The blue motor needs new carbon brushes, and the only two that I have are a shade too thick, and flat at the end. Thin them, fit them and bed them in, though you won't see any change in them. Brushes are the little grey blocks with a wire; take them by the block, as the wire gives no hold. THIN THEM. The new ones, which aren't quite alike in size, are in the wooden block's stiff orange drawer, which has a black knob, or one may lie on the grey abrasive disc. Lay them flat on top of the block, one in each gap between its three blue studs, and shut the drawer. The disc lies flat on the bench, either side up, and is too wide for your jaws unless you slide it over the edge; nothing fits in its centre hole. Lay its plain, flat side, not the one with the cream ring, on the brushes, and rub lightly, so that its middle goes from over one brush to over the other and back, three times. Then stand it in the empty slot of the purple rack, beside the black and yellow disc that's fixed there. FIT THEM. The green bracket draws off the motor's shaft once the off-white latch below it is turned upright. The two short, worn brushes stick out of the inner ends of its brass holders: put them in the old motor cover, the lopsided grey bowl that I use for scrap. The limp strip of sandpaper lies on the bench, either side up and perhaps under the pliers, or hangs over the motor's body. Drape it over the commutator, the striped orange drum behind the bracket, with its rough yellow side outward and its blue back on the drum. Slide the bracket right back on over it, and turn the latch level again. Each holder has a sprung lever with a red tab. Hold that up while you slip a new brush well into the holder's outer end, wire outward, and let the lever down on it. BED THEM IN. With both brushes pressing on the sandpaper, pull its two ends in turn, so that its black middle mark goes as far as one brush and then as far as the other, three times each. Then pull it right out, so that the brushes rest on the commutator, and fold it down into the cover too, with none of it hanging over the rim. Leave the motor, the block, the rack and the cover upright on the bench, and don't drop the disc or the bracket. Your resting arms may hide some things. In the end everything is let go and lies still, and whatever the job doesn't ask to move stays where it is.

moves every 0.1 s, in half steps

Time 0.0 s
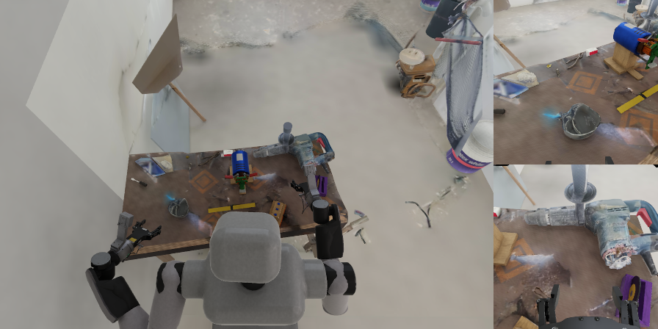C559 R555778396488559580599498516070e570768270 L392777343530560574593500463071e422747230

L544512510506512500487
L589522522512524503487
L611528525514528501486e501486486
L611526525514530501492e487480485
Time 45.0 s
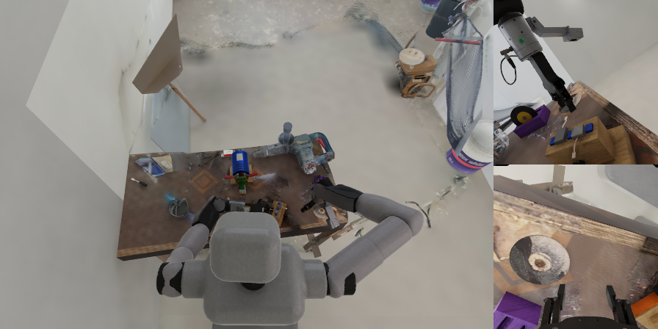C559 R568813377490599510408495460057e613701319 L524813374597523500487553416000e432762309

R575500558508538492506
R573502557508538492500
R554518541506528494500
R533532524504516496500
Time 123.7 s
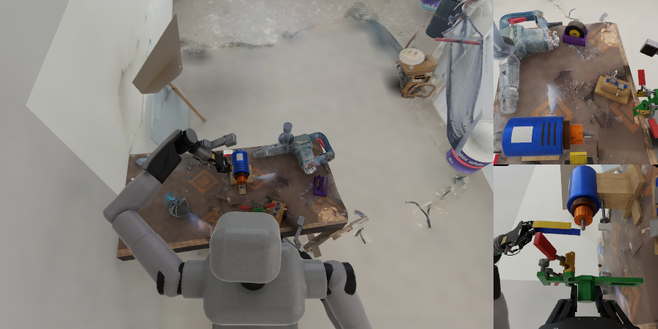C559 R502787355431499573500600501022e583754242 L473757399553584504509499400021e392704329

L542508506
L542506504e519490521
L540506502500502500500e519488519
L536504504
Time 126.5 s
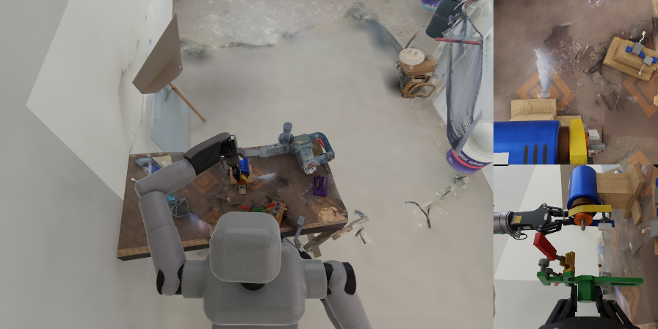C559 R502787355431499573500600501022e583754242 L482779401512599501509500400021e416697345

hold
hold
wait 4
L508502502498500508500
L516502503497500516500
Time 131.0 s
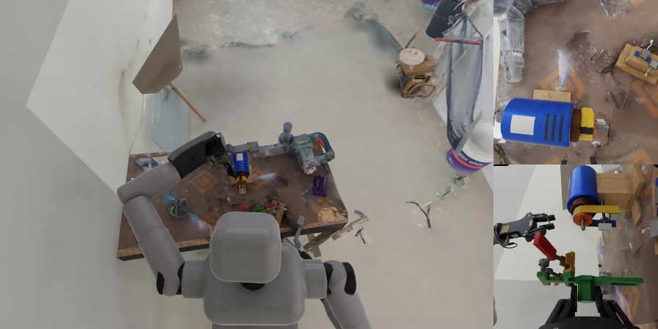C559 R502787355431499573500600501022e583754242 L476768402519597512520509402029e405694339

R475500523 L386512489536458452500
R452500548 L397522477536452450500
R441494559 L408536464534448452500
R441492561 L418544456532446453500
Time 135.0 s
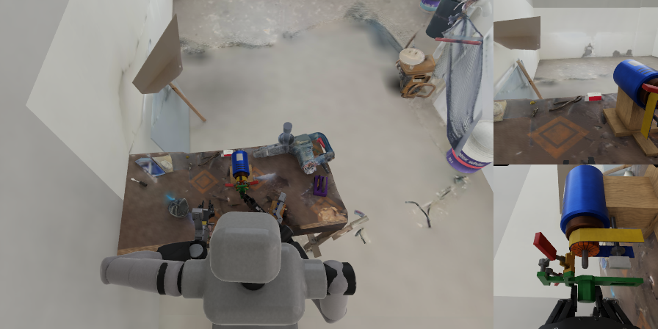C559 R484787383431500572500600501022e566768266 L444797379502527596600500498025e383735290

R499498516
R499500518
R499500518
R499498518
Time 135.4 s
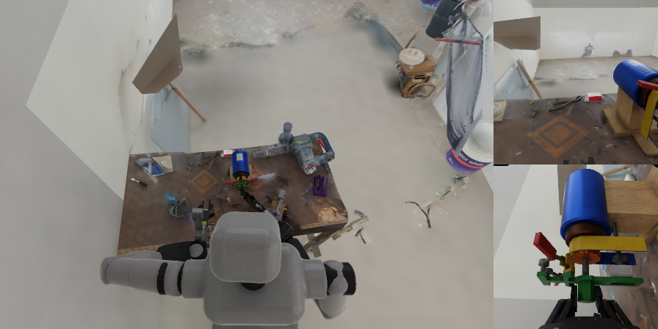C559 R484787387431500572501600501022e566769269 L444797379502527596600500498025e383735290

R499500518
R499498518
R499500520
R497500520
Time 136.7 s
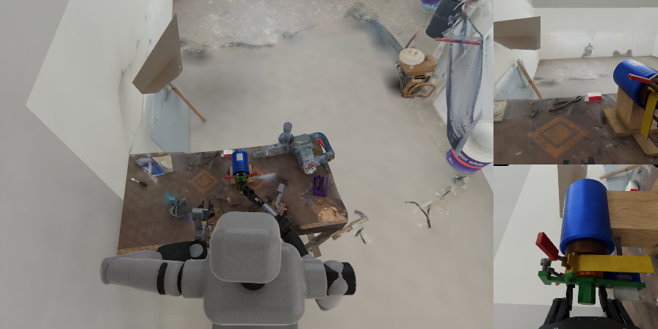C559 R483786394431499572500600501035e564770275 L444797379502527596600500498025e383735290

hold
hold
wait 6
R519500479
R540500460
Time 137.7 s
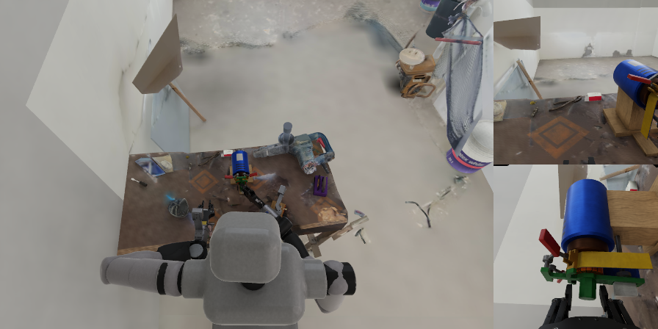C559 R484786392431499573500600501036e564770273 L444797379502527596600500498025e383735290

R558498449515494487500
R563492447529488473500
R564490455544482462491
R560488463552478454491
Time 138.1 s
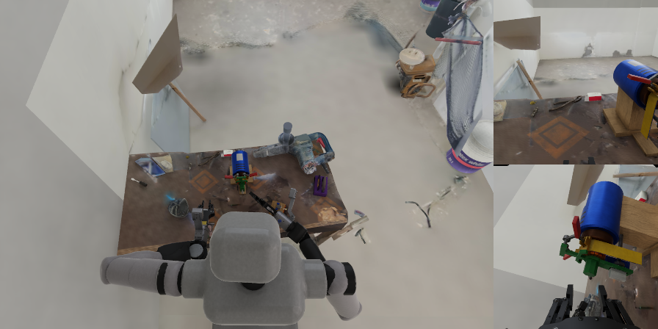C559 R497784381424497565520594527031e581764268 L444797379502527596600500498025e383735290

R565494471554478452495
R569494473556478453500
R575506477556478453500 L542502508
R581512480556478455500e557460515 L585502516
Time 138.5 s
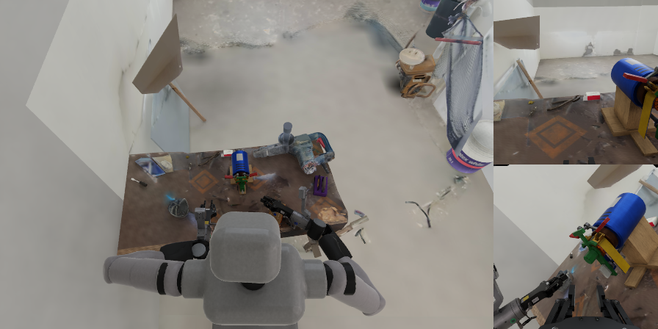C559 R511784375414500550539563567028e597756271 L449798380501527596600501498025e386738291

R589522482556478455500e547464514 L609500521e564578503
R593526486556478457500 L607502523e570580493
R597536488554480456500 L601508519
R600542493556480457500 L603506519
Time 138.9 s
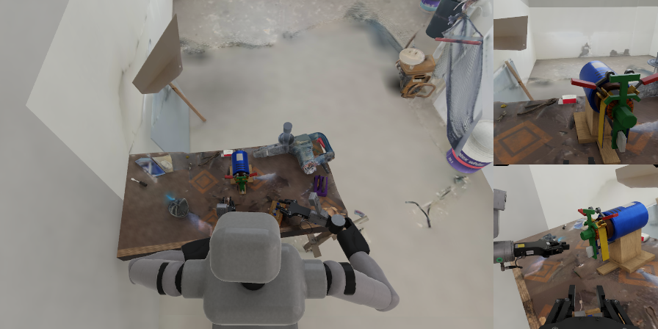C559 R527788371408509539540521589028e604750274 L468798384502527596600500498025e398752293

R556552503537486472500 L605504521
R513556515517496487500 L605504521e595558490
R492532508506498496500 L563502513e561538479
R498508504 L514508499
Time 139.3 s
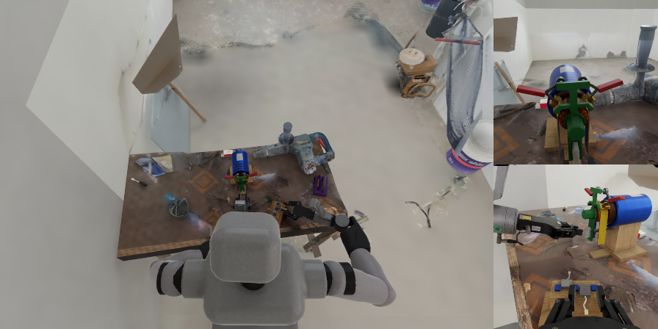C559 R533798372408515535535499594028e603751278 L487798388502526596600499498025e415762294

R502500502 L496506498
hold
hold
hold
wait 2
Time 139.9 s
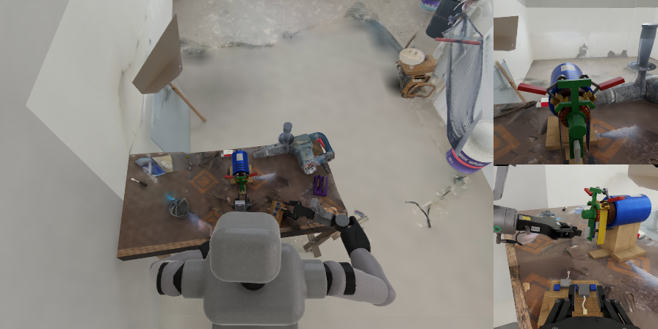C559 R534798372408515535535499594028e603751278 L486798388502527596600499498025e415762294

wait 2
L499504516500500500494
L499508532500500498494
L500504538500500498494
L500502534e514508497
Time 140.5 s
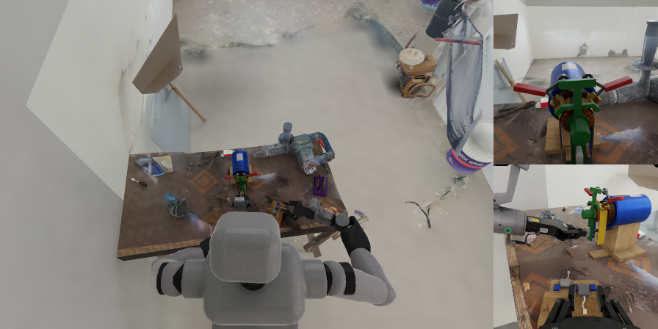C559 R534798372408515535535499594028e603751278 L486800392502527596600499498018e416762295

L501502524e514508491
L499506514
L502502506500500500494
L502500502500500498494
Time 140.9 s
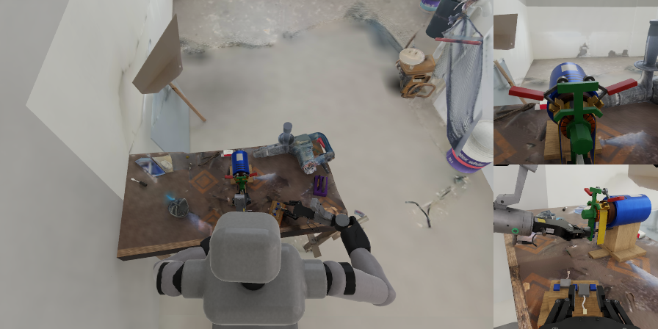C559 R534798372408515535535499594028e603751278 L486801396502527596600499498014e418763294

L502498502500500498492
L502498502500500500493
L500498502500500500495
L498500502500500500495
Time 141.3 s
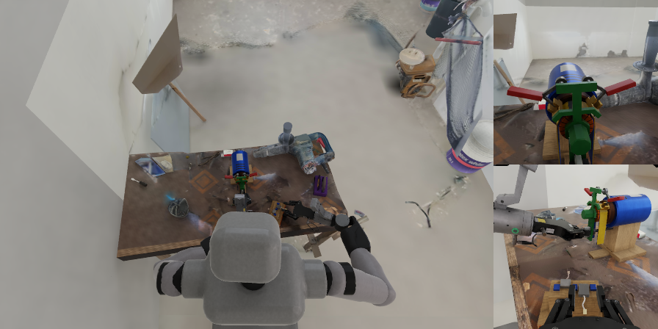C559 R534798372408515535535499594028e603751278 L486800396502527596600499498009e418763294

L500498502500500500495
L500498502500500500504
hold
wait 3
L500500502501500488500
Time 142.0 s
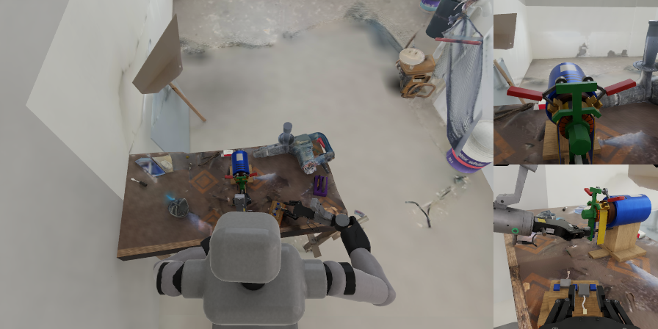C559 R534798372408515535535499594028e603751278 L486800396502527596600499498009e418763294

L500500502501498474500
L498500500501498470500
L498500500501498468500
L498500502502498466500
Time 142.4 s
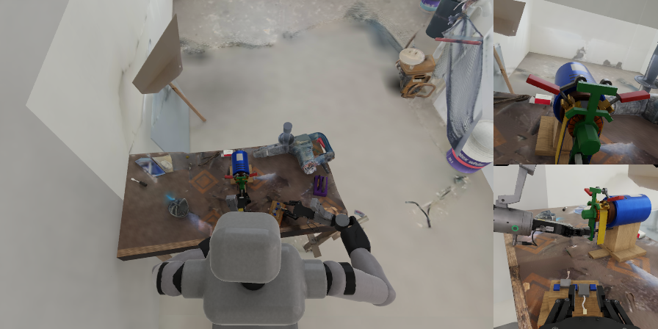C559 R534798372408515535535499594028e603751278 L487800396507525597597474499009e417763291

L498500502502498464500
L498500500502498458500e504506466
L498500500502498452500e506508462
L496500502501498444500
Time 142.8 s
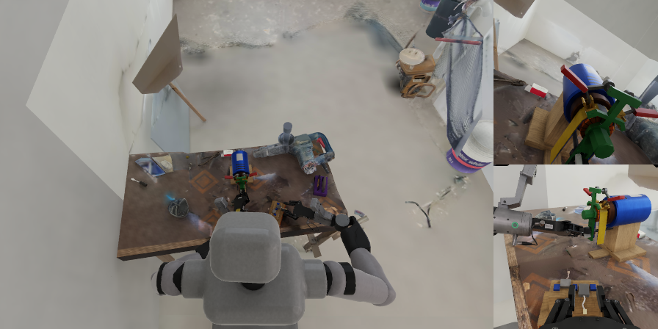C559 R534798372408515535535499594028e603751278 L487800396513521597585448500009e417764286

L498500502501498438500
L496500500501498436500
L496500500501498434500e518510457
L496500502501500432500e528512451
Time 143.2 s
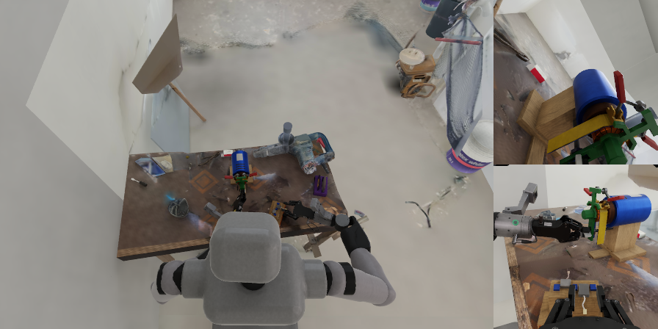C559 R534798372408515535535499594028e603751278 L487799396521513597550414500008e418765280

L496502502501500432500
L496502502501500436500
L496502500501500440500
L496502500500498466514
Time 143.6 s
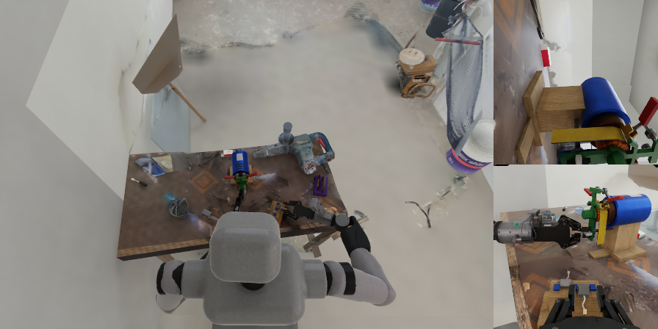C559 R534798372408515535535499594028e603751278 L486798396526499597502400499009e424767273

L496502502498498492511
L498502500500500500507
hold
hold
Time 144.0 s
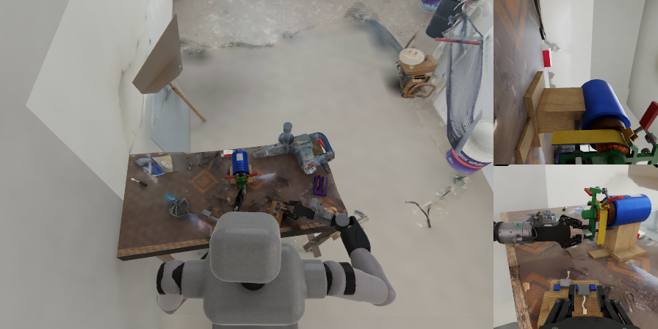C559 R534798372408515535535499594028e603751278 L486798396525499597500400499018e425767273

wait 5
R490506504
R482514505500504500500
R480514507
R482514503
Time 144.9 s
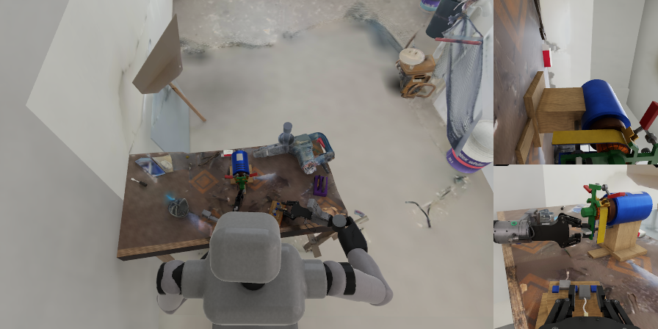C559 R531800373408515536537499593028e601753278 L486798396525499597500400499018e425767273

R488512505
R490508506
R494504504500502500495
R498500502500502500495
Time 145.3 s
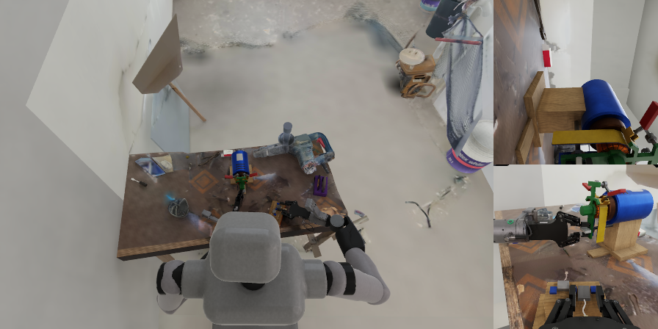C559 R529802374408515537537499593025e600754279 L486798396525499597500400499018e425767272

R498500498500500500494
R498500498500500500494
R498500498500500500494
R500500500500500500494
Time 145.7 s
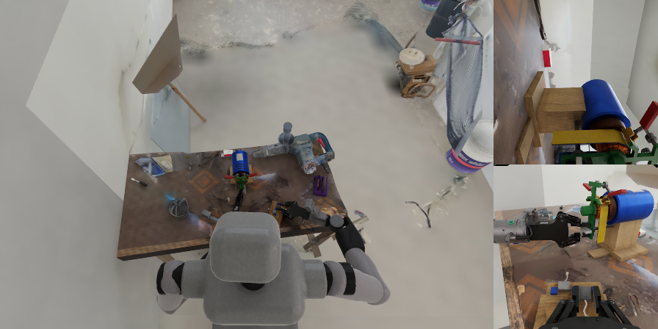C559 R529802374408515537537499593018e600754279 L486798396525499597500400499018e425767272

R500502500500500500494
R500502500500500500494
R500500500498500500495
R500500500498500500495
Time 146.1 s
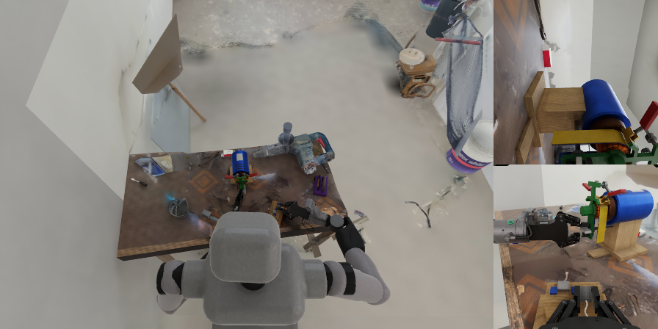C559 R529802374408515537537499593015e600754279 L486798396525499597500400499018e425767272

R498500498500500500507
R500502498
R500500500
R500500500
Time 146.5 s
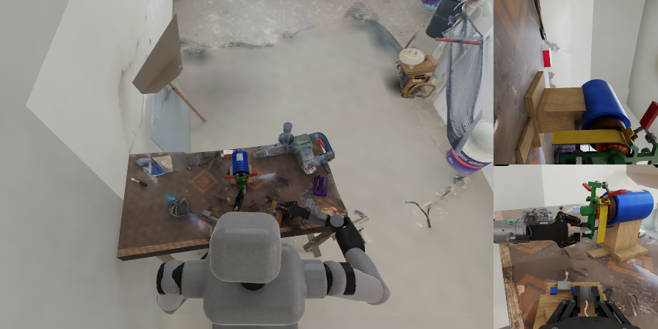C559 R529802374408515537537499593015e600754279 L486798396525499597500400499018e425767272

hold
R498480500 L493500476500502500500
R498460502 L486500449500506500500
R485444527497488480500 L493494440502520504494
R472440551494478460500 L503486444506532506494
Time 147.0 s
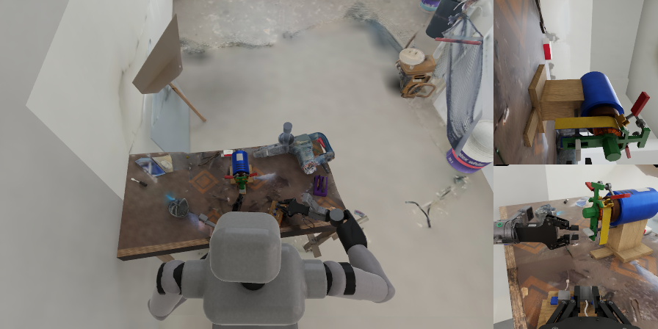C559 R527796376409526531532500595015e603750283 L485797387535498594501400498015e418764268

R464420576500470452500 L531464473507510518491
R460422580498466450500 L560446497507484528492
R456416588498468450500 L579426526499486524494e555524519
R454416592498468448500 L566426553491492526500e548522546
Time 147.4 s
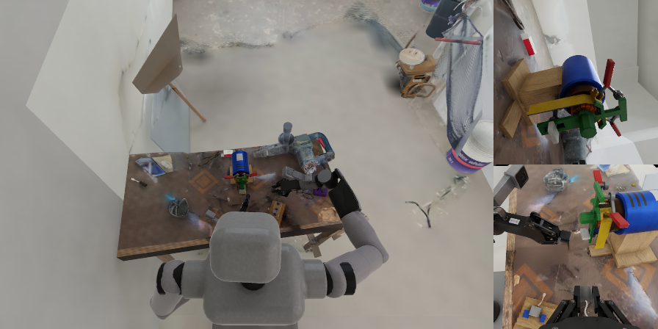C559 R521786388419557510511498599015e602744306 L494791386532505595521402498001e420765268

R452416592498466448500 L547424572489492526500
R452414592498466448500e422348675 L549424576487496525500
R467440561501482472500e457380604 L532446548495500514500
R500470534505494484500e486440539 L513466519
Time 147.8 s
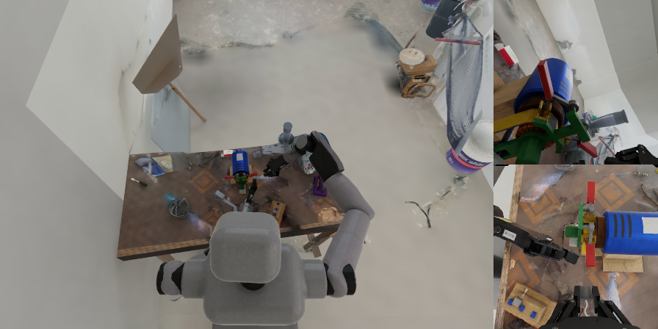C559 R513772403440580493490500599015e589724336 L502778399526517595537407506000e426768282

R507494512
hold
hold
hold
L505502516498500498500
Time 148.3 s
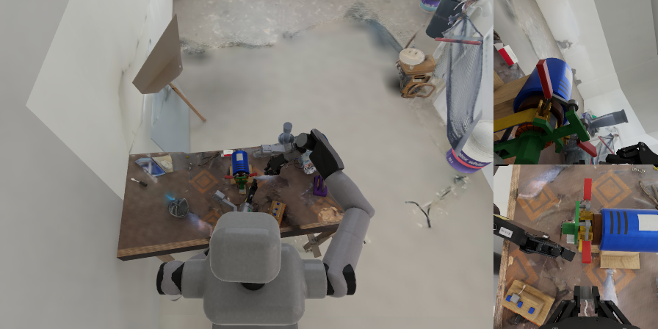C559 R514772404441580494490500599015e589722336 L502778399526517595537407506000e426768282

L511504533
L508494538498500500500
Re512474503 L506486534496500498500
Re514468505 L503470520
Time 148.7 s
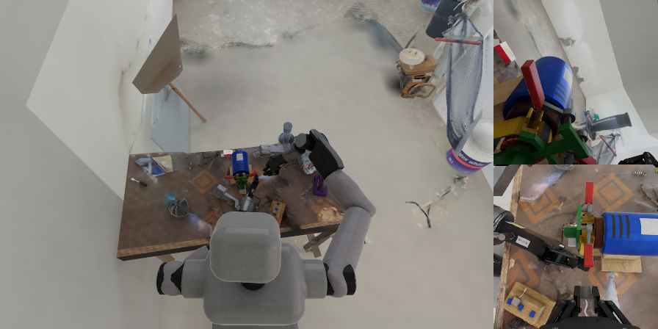C559 R513772403440580493489501599015e589720337 L504778406527520594536407509000e429768287

R508500504 L502460508
R504498504 L498450504
L496446504
Re510478500 L490448504e500500498
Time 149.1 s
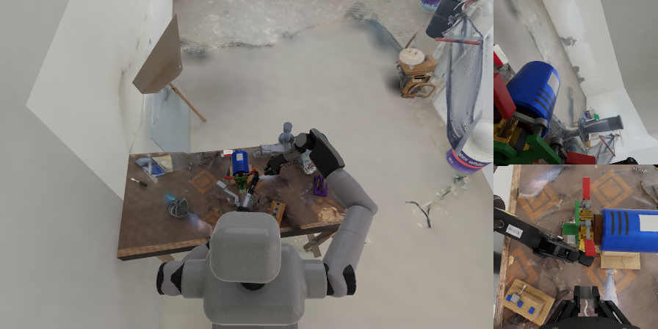C559 R513772404441580493489501599015e590718337 L504770406527520594536407509000e429767289

Re510472502 L484450503e498500494
R508500502 L476458501
R504498502 L472460501
R478498499 L466466500
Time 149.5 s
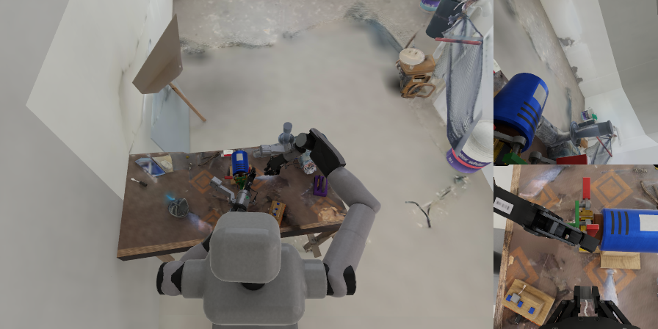C559 R513772404441581493490500599015e590714338 L500762406527520594535407509000e427767289

R452498498e481484515 L460470500
R436496493498500500500e473480521 L474482501
R442498493 L488494501
R446502496
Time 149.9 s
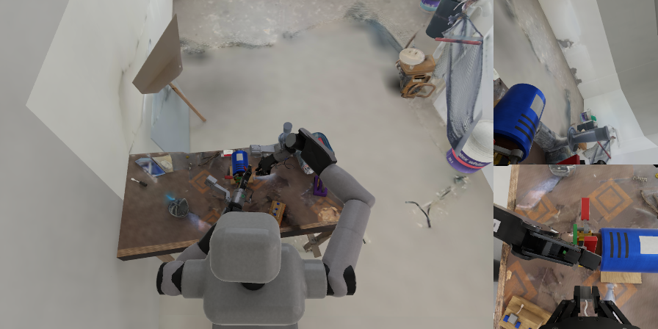C559 R503772403442581493490501600015e586712341 L496759406527519594535407509000e425766288

R450510496498498500500
R460518496
R468526495
R484518495e492496504
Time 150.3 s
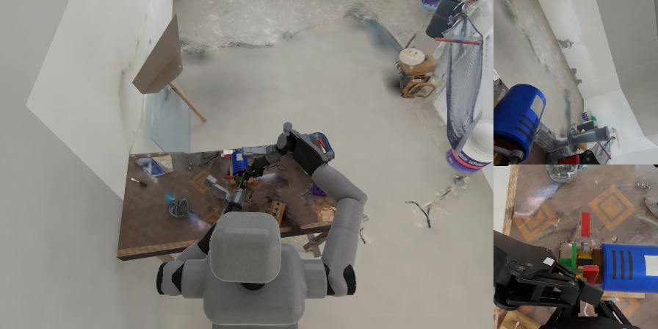C559 R495774403442581492489502599015e581714343 L496759406527519594535407509000e425766288

R494508498e498492502
hold
hold
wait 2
R496500502500498498500
